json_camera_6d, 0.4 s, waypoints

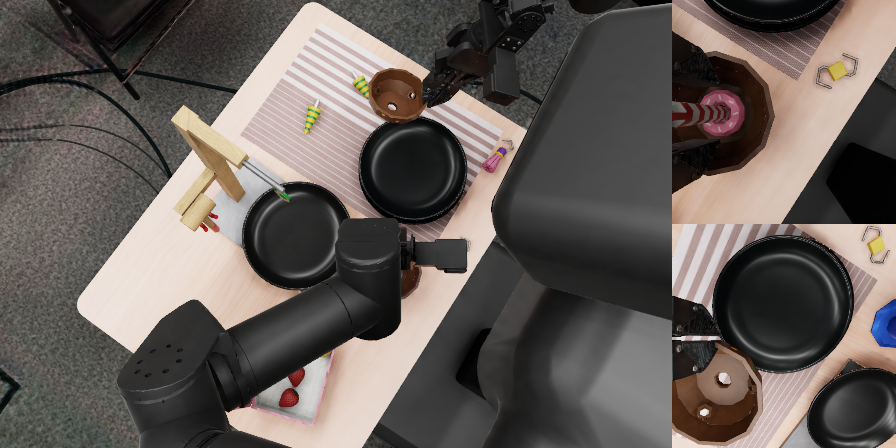R 159 -223 962, -37 37 85, -93 -18 -33, 5. L 87 82 968, 14 21 97, -2 98 -21, 50. Camera 1058, 0 -21 -98
{"right": {"position": [0.159, -0.223, 0.962], "rotation": [-0.027, 0.913, -0.406, -0.927, -0.175, -0.333], "gripper": 0.005}, "left": {"position": [0.087, 0.082, 0.968], "rotation": [0.990, -0.009, -0.138, -0.020, 0.977, -0.210], "gripper": 0.050}}

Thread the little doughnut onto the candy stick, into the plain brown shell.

{"right": {"position": [0.159, -0.222, 0.962], "rotation": [-0.027, 0.913, -0.406, -0.927, -0.175, -0.332], "gripper": 0.000}, "left": {"position": [0.086, 0.081, 0.960], "rotation": [0.991, -0.010, -0.137, -0.020, 0.977, -0.211], "gripper": 0.051}}
